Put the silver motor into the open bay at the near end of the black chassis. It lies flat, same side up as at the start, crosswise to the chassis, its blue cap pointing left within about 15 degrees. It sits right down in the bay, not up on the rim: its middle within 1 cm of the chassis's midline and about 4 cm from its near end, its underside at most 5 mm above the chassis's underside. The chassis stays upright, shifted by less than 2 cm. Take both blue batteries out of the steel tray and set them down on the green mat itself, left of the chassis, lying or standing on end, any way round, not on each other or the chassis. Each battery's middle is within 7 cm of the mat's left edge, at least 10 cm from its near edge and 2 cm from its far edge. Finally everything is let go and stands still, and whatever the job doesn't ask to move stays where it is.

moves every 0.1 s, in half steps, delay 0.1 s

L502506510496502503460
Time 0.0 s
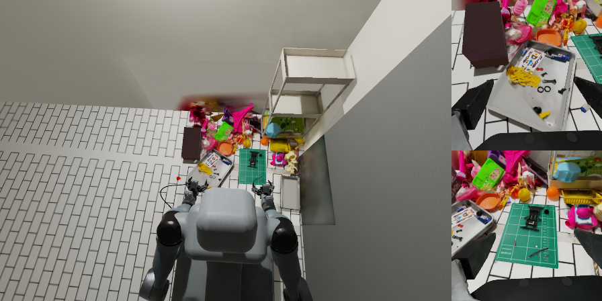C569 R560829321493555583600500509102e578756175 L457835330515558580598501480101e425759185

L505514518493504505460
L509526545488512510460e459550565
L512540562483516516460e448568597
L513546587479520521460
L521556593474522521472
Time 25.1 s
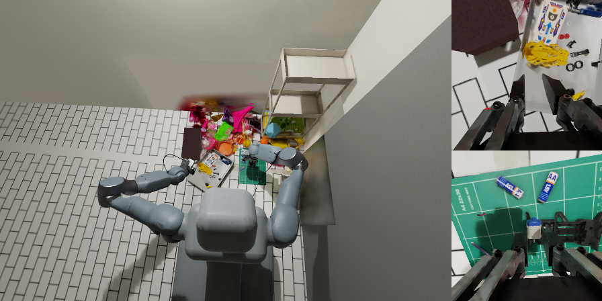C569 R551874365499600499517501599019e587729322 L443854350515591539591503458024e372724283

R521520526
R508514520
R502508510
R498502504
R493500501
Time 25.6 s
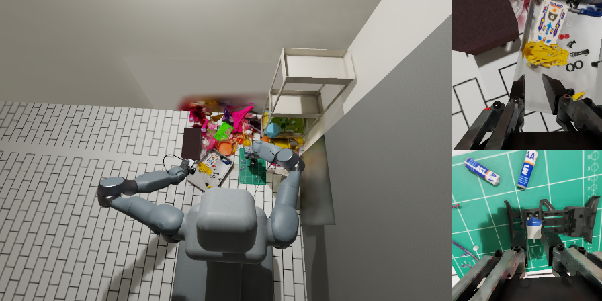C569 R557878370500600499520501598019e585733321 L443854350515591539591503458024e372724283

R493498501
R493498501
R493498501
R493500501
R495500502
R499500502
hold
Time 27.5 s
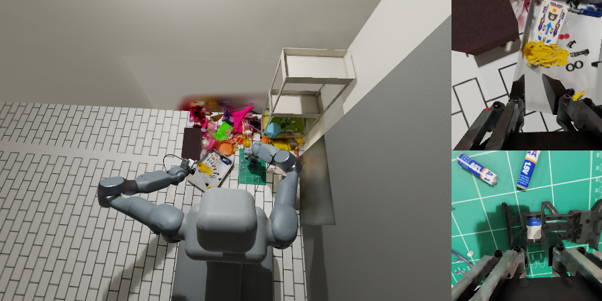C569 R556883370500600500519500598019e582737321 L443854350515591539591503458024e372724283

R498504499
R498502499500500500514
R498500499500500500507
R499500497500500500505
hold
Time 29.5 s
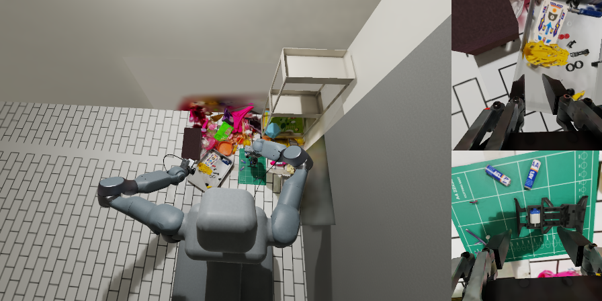C569 R556867368499600500518500598066e591723322 L443854350515591539591503458024e372724283

R501490498
hold
R504498502
R504498504
R504498504
R503498504
R504498502
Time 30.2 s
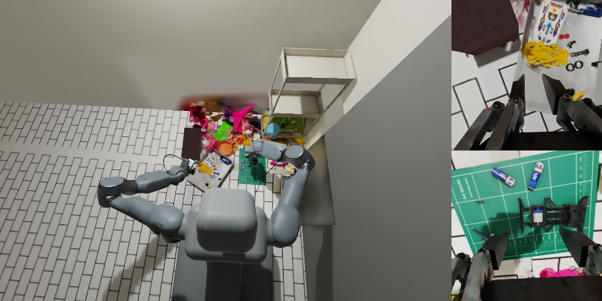C569 R556865367499600500518500598069e592721321 L443854350515591539591503458024e372724283

hold
hold
hold
hold
hold
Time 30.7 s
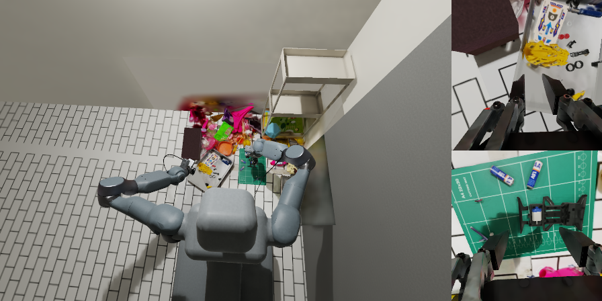C569 R556865367499600500518500598069e592721321 L443854350515591539591503458024e372724283

hold
hold
hold
hold
hold
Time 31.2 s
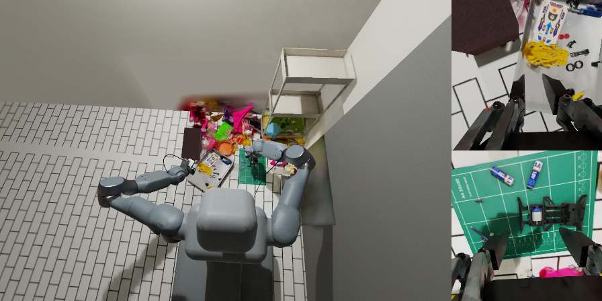C569 R556865367499600500518500598069e592721321 L443854350515591539591503458024e372724283

hold
hold
hold
hold
hold
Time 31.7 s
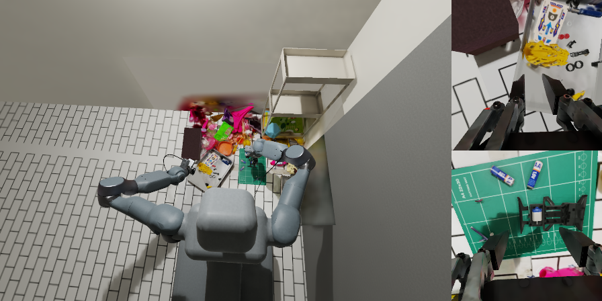C569 R556865367499600500518500598069e592721321 L443854350515591539591503458024e372724283

done
